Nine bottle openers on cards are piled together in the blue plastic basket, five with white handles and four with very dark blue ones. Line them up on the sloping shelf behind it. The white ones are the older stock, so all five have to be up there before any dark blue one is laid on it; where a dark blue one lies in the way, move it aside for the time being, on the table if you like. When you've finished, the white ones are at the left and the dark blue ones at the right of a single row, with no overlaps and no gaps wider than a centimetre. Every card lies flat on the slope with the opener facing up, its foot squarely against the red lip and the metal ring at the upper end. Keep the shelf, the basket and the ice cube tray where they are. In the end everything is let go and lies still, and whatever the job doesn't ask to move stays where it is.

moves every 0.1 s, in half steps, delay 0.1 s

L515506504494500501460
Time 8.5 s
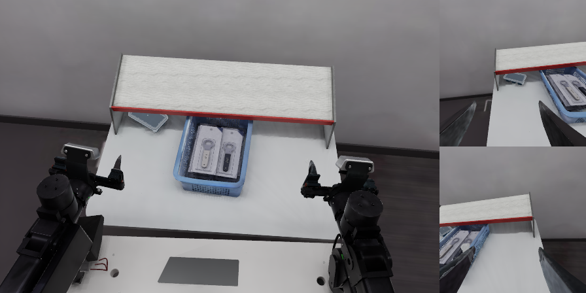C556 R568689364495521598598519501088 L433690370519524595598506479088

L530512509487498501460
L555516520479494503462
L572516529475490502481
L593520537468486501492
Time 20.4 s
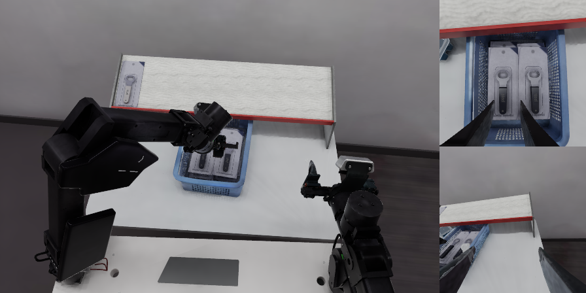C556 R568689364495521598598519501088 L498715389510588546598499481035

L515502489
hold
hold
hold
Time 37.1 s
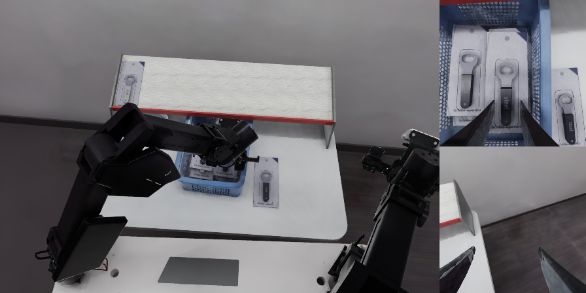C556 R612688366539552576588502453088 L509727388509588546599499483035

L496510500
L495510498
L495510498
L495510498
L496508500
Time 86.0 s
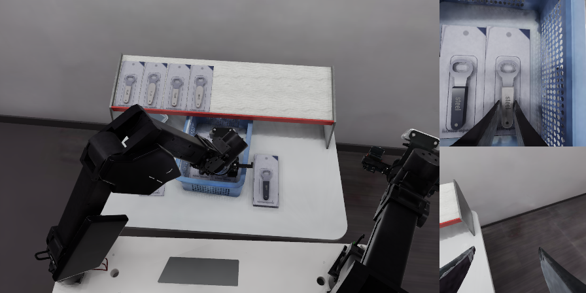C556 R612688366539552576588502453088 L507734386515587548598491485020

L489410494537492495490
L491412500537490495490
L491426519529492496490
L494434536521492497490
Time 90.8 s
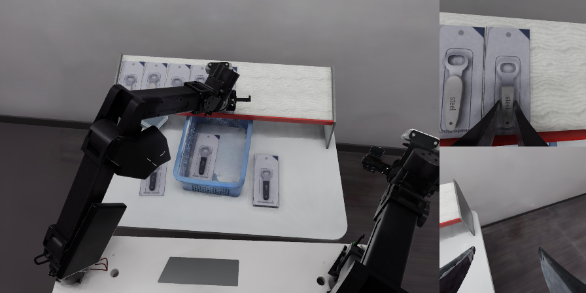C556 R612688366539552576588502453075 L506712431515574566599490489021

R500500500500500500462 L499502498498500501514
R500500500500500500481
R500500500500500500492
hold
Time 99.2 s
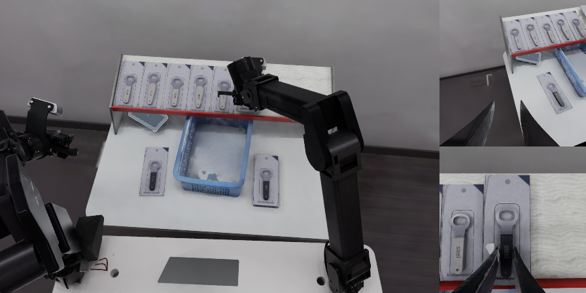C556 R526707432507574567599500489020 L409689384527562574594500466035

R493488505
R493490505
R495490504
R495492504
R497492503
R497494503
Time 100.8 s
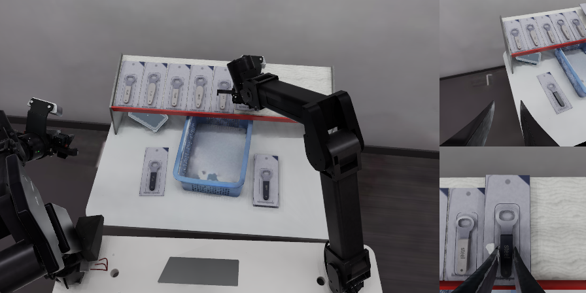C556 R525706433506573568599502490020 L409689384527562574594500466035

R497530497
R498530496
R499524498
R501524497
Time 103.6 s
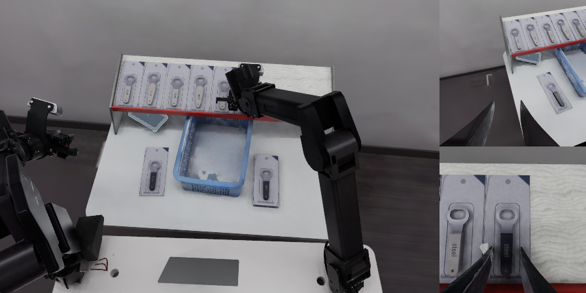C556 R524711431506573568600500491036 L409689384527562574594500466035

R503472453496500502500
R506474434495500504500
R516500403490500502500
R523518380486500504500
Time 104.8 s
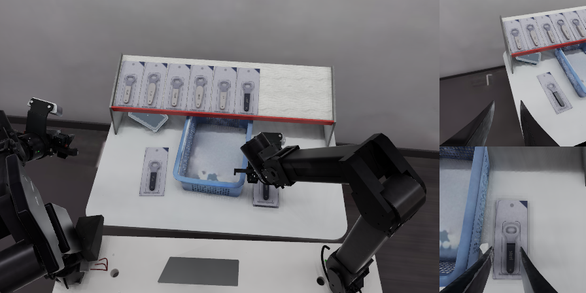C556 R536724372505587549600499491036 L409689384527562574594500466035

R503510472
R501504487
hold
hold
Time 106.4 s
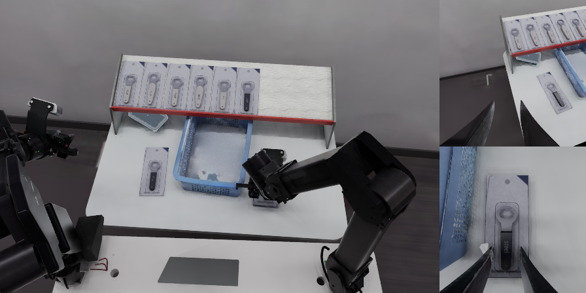C556 R537733369504588547599501490036 L409689384527562574594500466035

R498508505
R501504502
hold
hold
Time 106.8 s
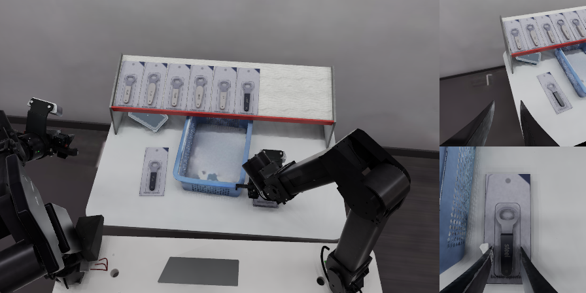C556 R537734370504588547600501490036 L409689384527562574594500466035

hold
hold
hold
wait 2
R500502500500500500464
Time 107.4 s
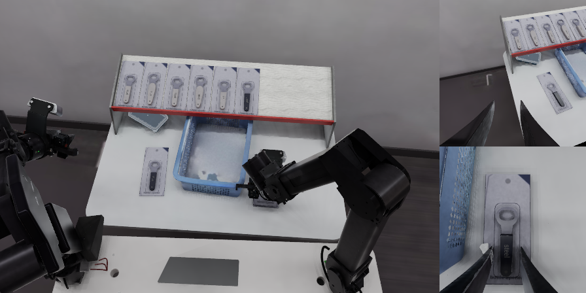C556 R537734370504588548600501490036 L409689384527562574594500466035

R500500500500502500464
R500500500500502500478
R500500500500500500482
R500500500500500500482
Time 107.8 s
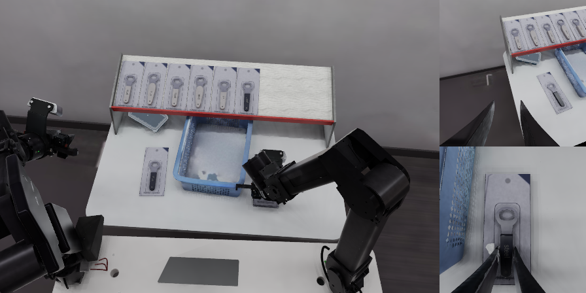C556 R537734370504588548600501490020 L409689384527562574594500466035

R500500500500500500482
R501486508504500498490
R501472517508500499490
R503442536517500499490
R506422552525500498490
R509412570529500496490
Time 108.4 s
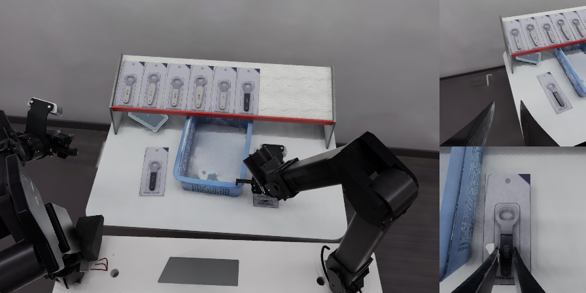C556 R536726375503584555600503490020 L409689384527562574594500466035

R511414578528500494490
R513426593522500495490
R513436599515500495490
R514446616507498497490
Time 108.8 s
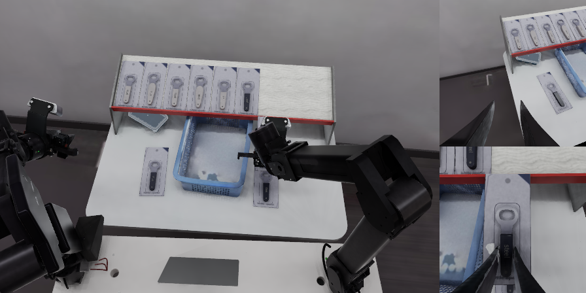C556 R539712392506575566599502489020 L409689384527562574594500466035

R509454625
R510460631
R509464629
R508480612
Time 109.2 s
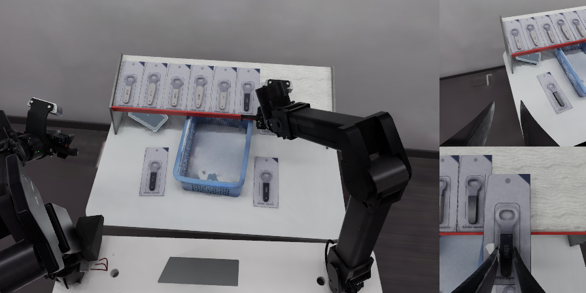C556 R541705417506575566599501490020 L409689384527562574594500466035

R506494593
R503512560502498499490
R501518541506498499490
R497506523507498501490
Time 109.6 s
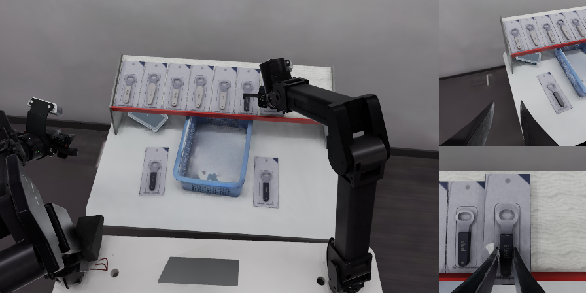C556 R543708429506576565599500490020 L409689384527562574594500466035

R497490517508498503490
R497482512508500503490
R498484510507500501490
R498486510
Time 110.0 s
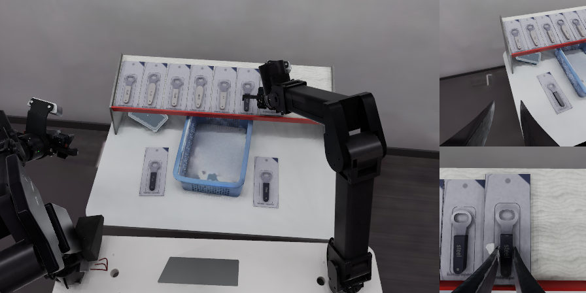C556 R542709430506575566600501490020 L409689384527562574594500466035

R500486509
R499488507
R500490504
R500492504
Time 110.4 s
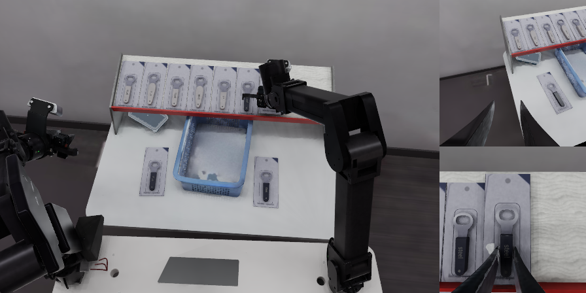C556 R542708431505574567600501491020 L409689384527562574594500466035

R501494502
R501496502
hold
hold
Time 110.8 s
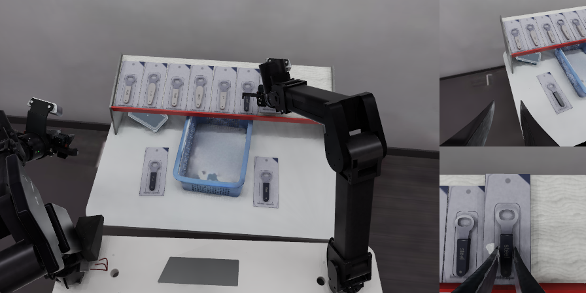C556 R542707432506573568600501490020 L409689384527562574594500466035

hold
R500512496
R501526493
R501530493
R500524496
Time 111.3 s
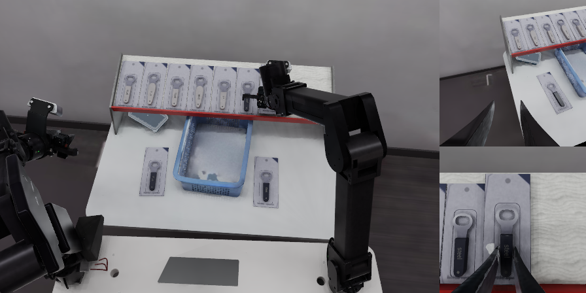C556 R542709431505573568600502490020 L409689384527562574594500466035

R499520494
R500518489
R500516491
R500512496
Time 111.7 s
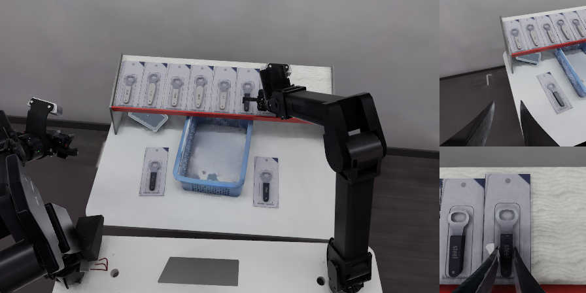C556 R543711430506573568600501490020 L409689384527562574594500466035

R500508496
R500508496
R500510496
R499506498
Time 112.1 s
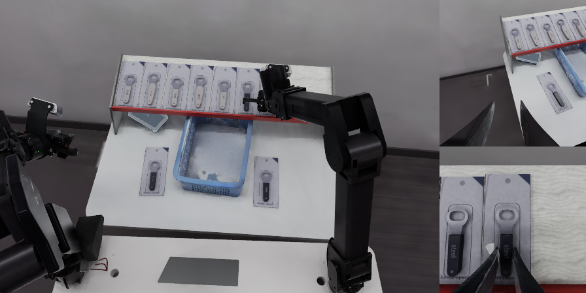C556 R543711430506573568600501490020 L409689384527562574594500466035

R499506498
R499506498
R499504498
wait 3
R500502500497500499518
R500502500497500499518
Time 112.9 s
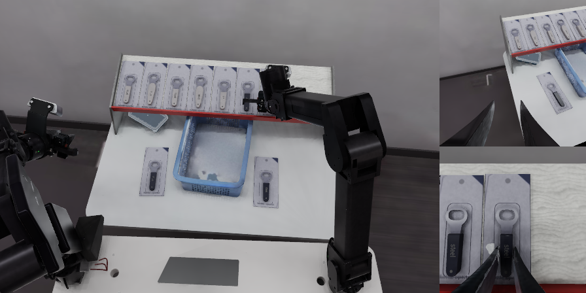C556 R542711430506573568600501490021 L409689384527562574594500466035

R499502498497500499515
hold
hold
hold
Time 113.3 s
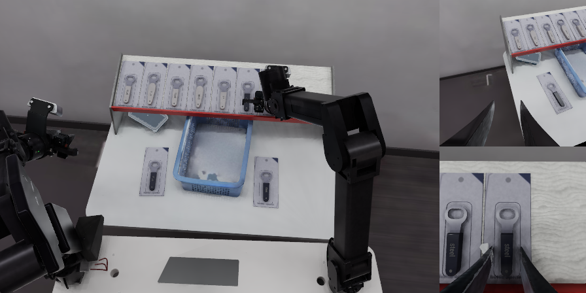C556 R542712430506574567600501490036 L409689384527562574594500466035

hold
R501488493
R501476487
R483470477
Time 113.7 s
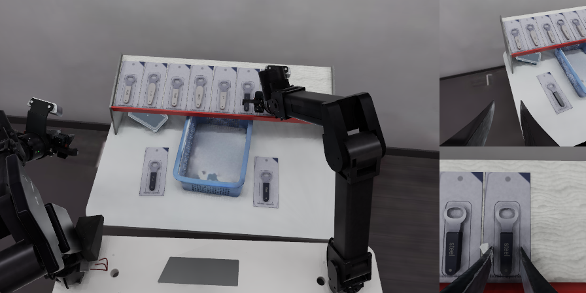C556 R542711429506574567600500490036 L409689384527562574594500466035

R465470472
R437482456496498502500
R419488446494498501500
R401496439492498501500
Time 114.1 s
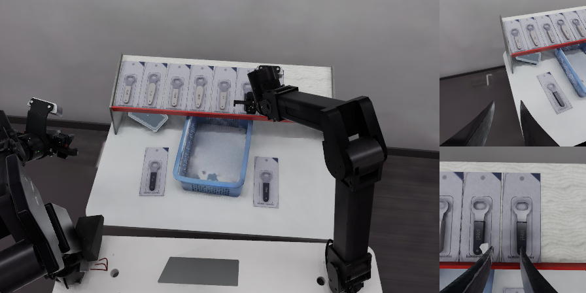C556 R532707422505575566600500492036 L409689384527562574594500466035

R389502438492500501500
R387510437492500501500
R388520434489500500500
R390522435489502500500
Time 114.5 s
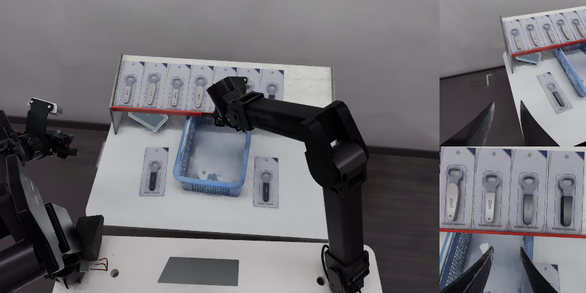C556 R509708410503578562600500495036 L409689384527562574594500466035

R391518437489502500500
R393520436489502500500
R393520436488500499500
R395522435490500498500
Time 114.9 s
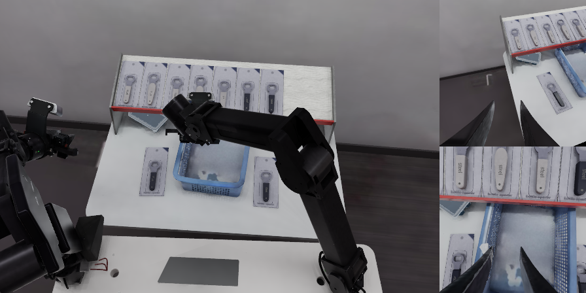C556 R486711398501582557600501497036 L409689384527562574594500466035

R396524434490500498500
R403534434490502498500
R413542436488502499500
R434554440488502499500
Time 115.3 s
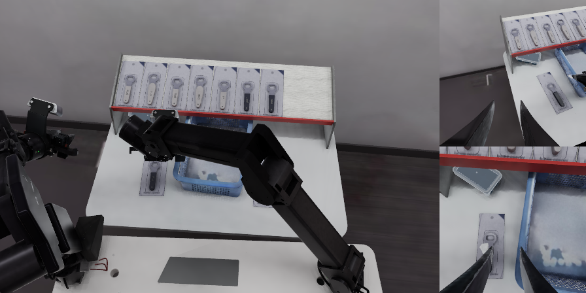C556 R464717386500585553600501498036 L409689384527562574594500466035

R449562444488502499500
R467550460491502500500
R478536470494502501500
R492514486
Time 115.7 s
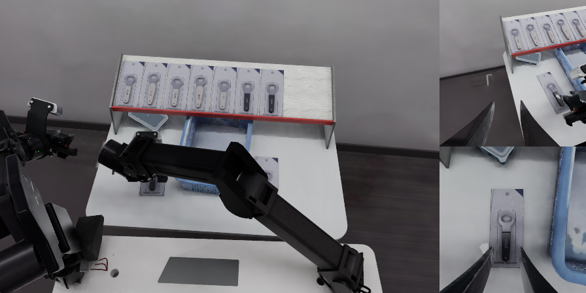C556 R456727378500588548600501498036 L409689384527562574594500466035

R498504496
hold
hold
R504502498
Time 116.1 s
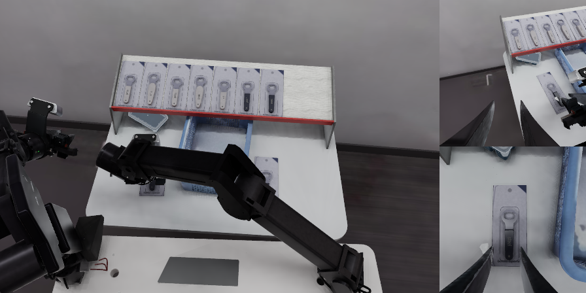C556 R456727378500588548600502497036 L409689384527562574594500466035

R504502498
R504502498
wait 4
R501520502
R501540506
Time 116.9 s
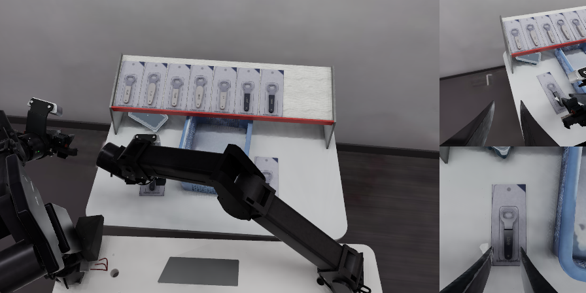C556 R456728377500588548600501497036 L409689384527562574594500466035

R499548507
R499542507
R497524508
R493514505
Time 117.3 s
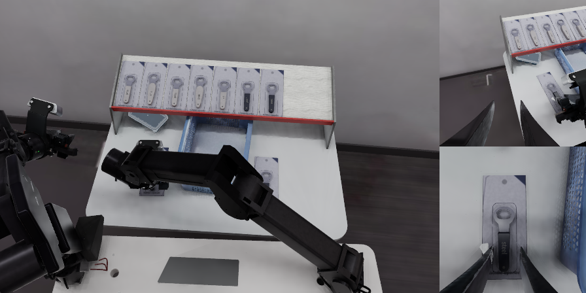C556 R457736379501588547600501496036 L409689384527562574594500466035

R495506502
R496504502
R496500502
hold
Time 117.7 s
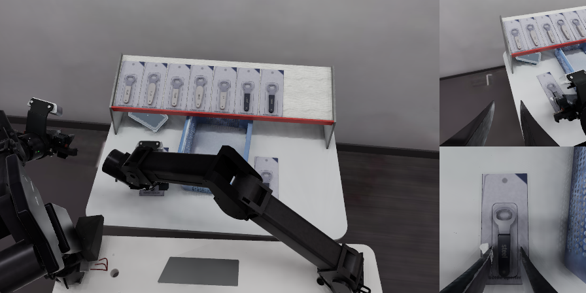C556 R457737379501588547600501496036 L409689384527562574594500466035

hold
hold
hold
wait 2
R500500500500498500464
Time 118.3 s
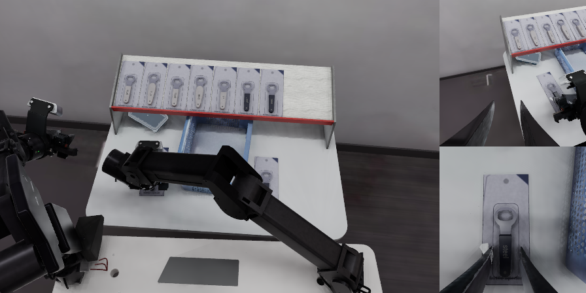C556 R456737379500588548600501497036 L409689384527562574594500466035

R500500500500498500464
R500500500500500500478
R500500500500500500482
R500500500500500500482
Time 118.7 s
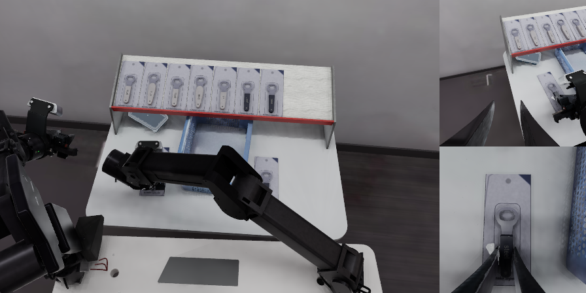C556 R456737379500588548600501497019 L409689384527562574594500466035

R500500500499500498482
R502486504500502500490
R504472509502504499490
R509444520504508498490
R513418529506510499490
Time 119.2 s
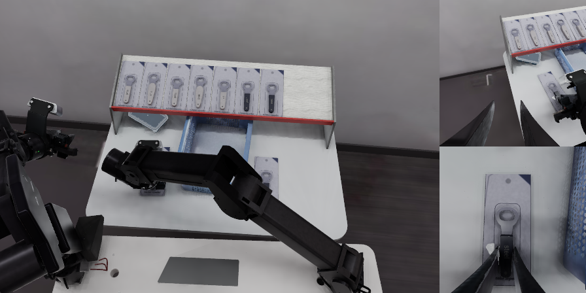C556 R457734379502588547600500496019 L409689384527562574594500466035

R527406536510510498490
R538402540513512499490
R555412541515508500490
R569426542517506499490
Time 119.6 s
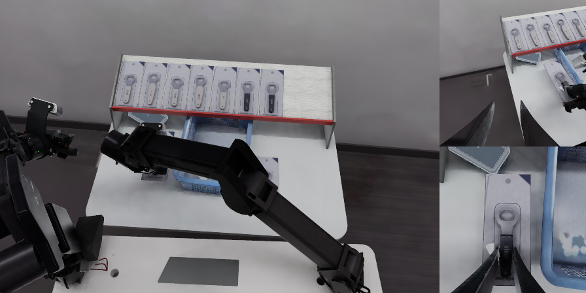C556 R463719385505586550600500490019 L409689384527562574594500466035

R579444546517502499490
R586454551518500501490
R598462557516500502490
R600464563514500502490
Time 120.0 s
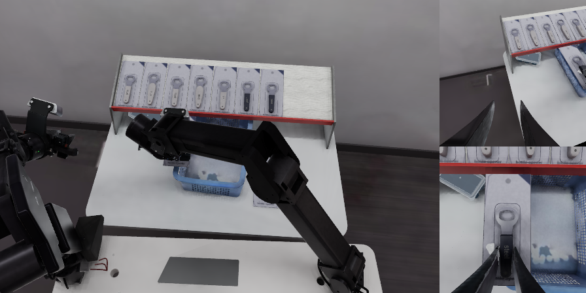C556 R481713392506583555599499490019 L409689384527562574594500466035

R608466566512500501490
R612470564512498501490
R614472565510496502490
R613472568510496502490
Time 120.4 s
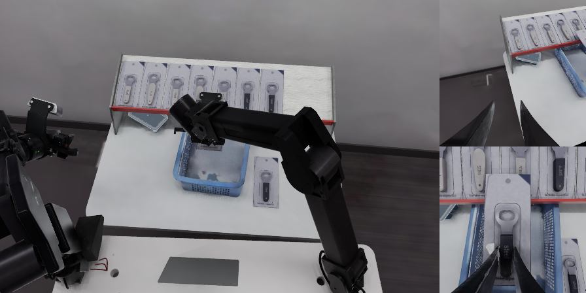C556 R504709403507581558599499489019 L409689384527562574594500466035

R613472568510496502490
R615472567512496501490
R617472566511496500490
R618472568511496500490
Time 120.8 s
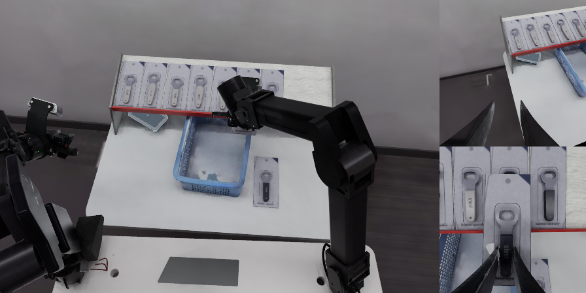C556 R528706415507579561599500488019 L409689384527562574594500466035

R619476565511496500490
R619478565511496500490
R604490557511494500490
R590498550511494500490
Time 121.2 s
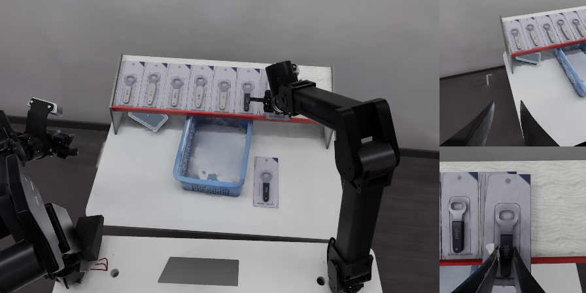C556 R552705426507577564599501488019 L409689384527562574594500466035

R557508536511494500490
R535514524509496500490
R509506516507496501490
R501496513507496501490
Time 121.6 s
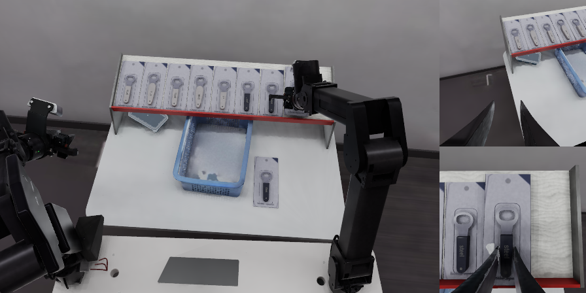C556 R560708429506575566599501490019 L409689384527562574594500466035

R498490510
R498492510
R500490509
R500490509
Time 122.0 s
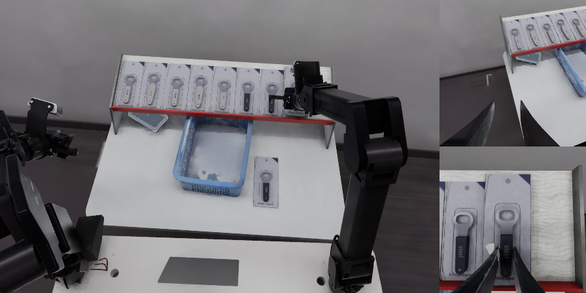C556 R560708429505574567600501491019 L409689384527562574594500466035

R499492507
R500494504
R500496504
R499496503
